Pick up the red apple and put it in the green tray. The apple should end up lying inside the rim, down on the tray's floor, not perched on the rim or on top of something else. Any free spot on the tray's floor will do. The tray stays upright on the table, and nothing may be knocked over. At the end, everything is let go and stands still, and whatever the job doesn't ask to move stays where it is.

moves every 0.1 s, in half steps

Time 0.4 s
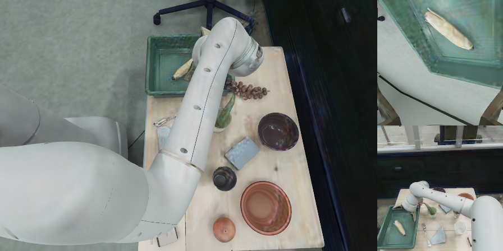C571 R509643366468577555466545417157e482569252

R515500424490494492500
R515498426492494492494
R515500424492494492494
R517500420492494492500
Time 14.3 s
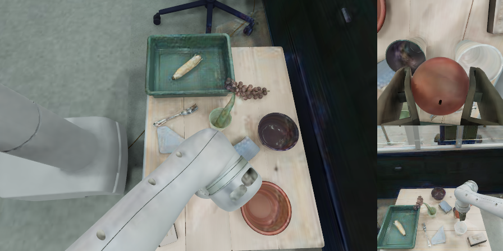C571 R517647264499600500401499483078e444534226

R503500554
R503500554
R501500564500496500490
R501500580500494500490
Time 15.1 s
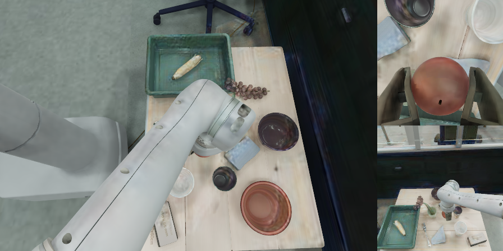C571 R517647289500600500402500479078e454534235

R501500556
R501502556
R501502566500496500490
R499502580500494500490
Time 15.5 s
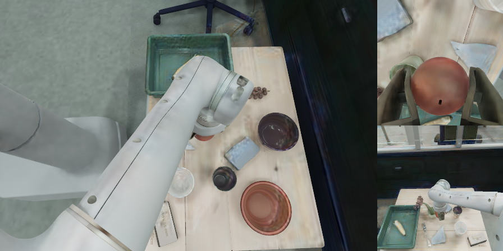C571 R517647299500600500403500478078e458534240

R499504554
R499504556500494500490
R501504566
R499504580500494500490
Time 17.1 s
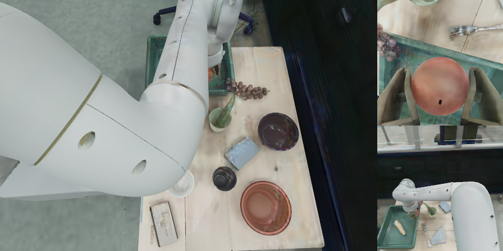C571 R517646347499600500404499471078e478540270

R497506552
R497520548
R499532556
R495540568
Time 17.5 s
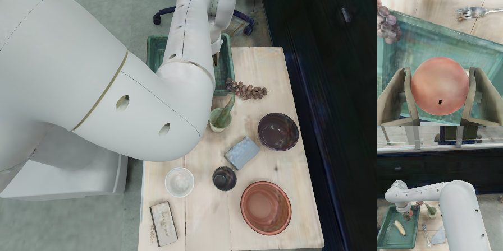C571 R516650360500600500405500470078e483544280

R497526544
R498544520
R502566510
R498580510
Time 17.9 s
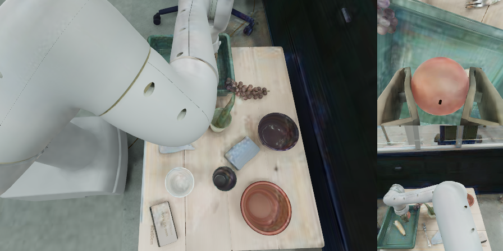C571 R517659365500600501405500470078e487549285

R496554506
R496550502
R500552502
R498556500
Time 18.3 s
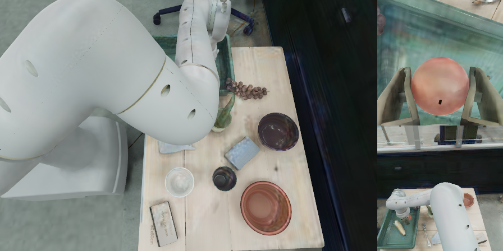C571 R516669366500600500405500469078e490554287

R498546500e514532506
R498532500
R496524500
R500522500
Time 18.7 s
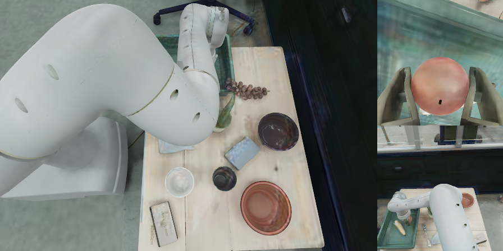C571 R516674366500600500405500469078e491558288

R500522500
R500520500
R502520498
R500520500
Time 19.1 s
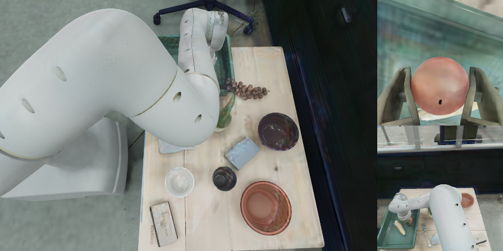C571 R516677365499600500405500469078e492560288

R500520500
R500514502
R500510500
R500506502
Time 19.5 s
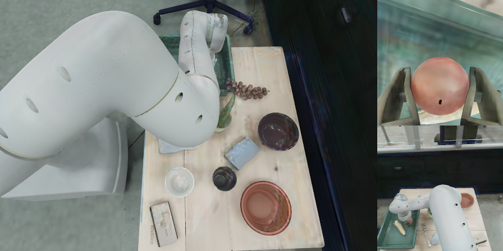C571 R516679365499600500405499469078e492561289

R500506502
R500506500
R500504500
hold
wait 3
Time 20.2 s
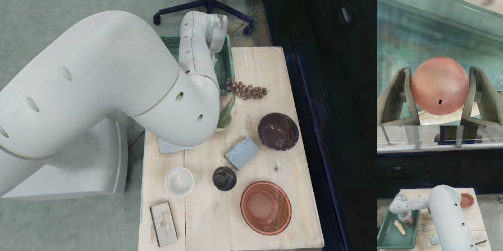C571 R516680365500600500405500469078e492561289

R500502500500500500523
R500502500500500500523
R500500500500500500518
hold
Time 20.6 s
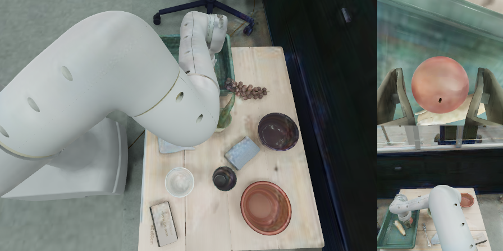C571 R516680365500600500405500469099e492561289

hold
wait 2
R500470500
R500442500
R502408502
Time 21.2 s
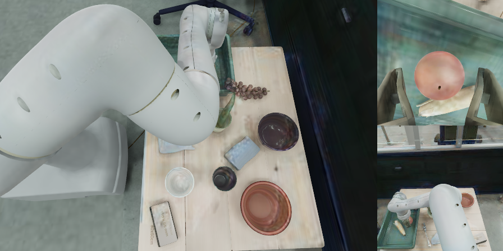C571 R516673365499600500405499469099e491557288

R502392500
R504396500
R506410502
R504450500
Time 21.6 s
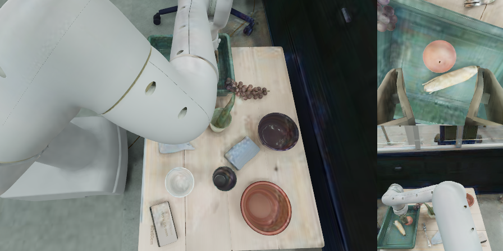C571 R516655366500600500405500469099e486548285

R502482500
R500496498
hold
hold
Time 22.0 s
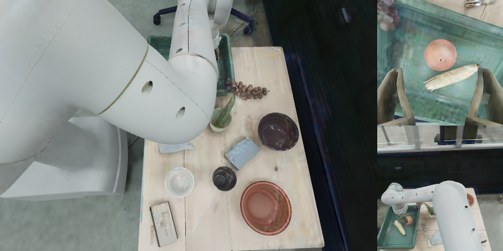C571 R516654366500600500405500469099e486547285

hold
hold
hold
hold
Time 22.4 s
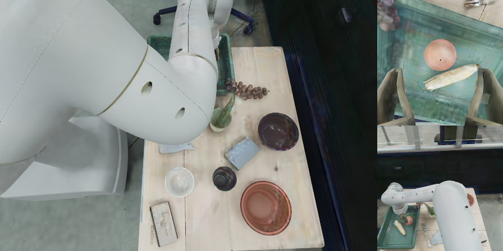C571 R516654366500600500405500469099e486547285

hold
hold
hold
hold
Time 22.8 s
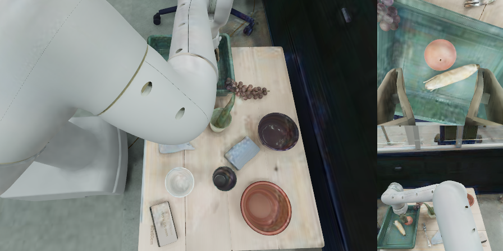C571 R516654366500600500405500469099e486547285

done
